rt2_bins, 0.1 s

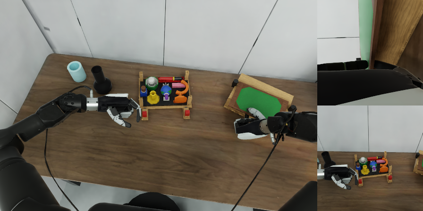R 482 -313 71, 98 -3 -21, -21 1 -98, 6, tips -52 141 166, -49 163 162, -39 119 98, -57 126 97, -77 128 95. L 341 119 139, -74 -68 0, 68 -74 -2, 22, tips 55 133 170, 51 176 162, 41 124 102, 57 127 101, 77 129 98. Camera 37 -9 846, 48 6 -88, 13 -99 0

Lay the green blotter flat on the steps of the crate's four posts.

0 127 128 130 128 128 128 255 128 128 128 128 128 128 128 128 128 128 128 128 128 128 128 128 128 128 128 128 128 177 128 128 128 128 128 128 128 128 128 128 128 128 128 128 128
